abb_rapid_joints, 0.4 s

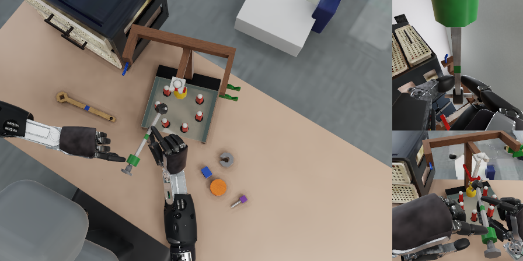R joints -30 -14 21 -93 48 -22 -43, 384 -51 195, 56 69 45, 1 -55 83, 7, tips 23 34 156, 9 50 147, -2 34 79, -16 33 80, -26 24 71. L joints -91 61 -82 -118 -12 6 20, 277 -16 219, 21 -81 -55, 1 -56 83, 41, tips -23 15 163, -11 66 149, 2 34 81, 17 32 80, 27 23 72. Camera 226 -231 1097, 21 8 -97, 39 -92 1
T_ROB_R: MoveAbsJ [-30.3,-13.6,21.4,-93.2,47.9,-22.1,-43.4], vmax, fine, tool0;
T_ROB_R: g_MoveTo 7.2;
T_ROB_R: Set_thumb [23.3,34.1,156.5];
T_ROB_R: Set_index [8.8,50.1,147.0];
T_ROB_R: Set_middle [-1.9,33.9,79.2];
T_ROB_R: Set_ring [-16.1,33.2,79.7];
T_ROB_R: Set_little [-25.7,24.4,71.3];
T_ROB_L: MoveAbsJ [-91.4,60.5,-82.0,-117.6,-12.1,6.1,20.1], vmax, fine, tool0;
T_ROB_L: g_MoveTo 40.9;
T_ROB_L: Set_thumb [-23.0,15.3,162.7];
T_ROB_L: Set_index [-10.5,65.8,149.0];
T_ROB_L: Set_middle [1.5,33.8,80.7];
T_ROB_L: Set_ring [17.0,32.3,80.3];
T_ROB_L: Set_little [26.5,23.4,71.8];

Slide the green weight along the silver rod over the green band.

T_ROB_R: MoveAbsJ [-30.3,-13.6,21.3,-93.3,47.9,-22.1,-43.3], vmax, fine, tool0;
T_ROB_R: g_MoveTo 0.0;
T_ROB_R: Set_thumb [23.3,33.9,156.6];
T_ROB_R: Set_index [8.8,50.2,147.0];
T_ROB_L: MoveAbsJ [-90.9,53.7,-83.0,-112.7,-13.8,7.6,21.2], vmax, fine, tool0;
T_ROB_L: g_MoveTo 46.8;
T_ROB_L: Set_thumb [-23.0,15.4,162.7];
T_ROB_L: Set_index [-10.5,65.1,148.9];
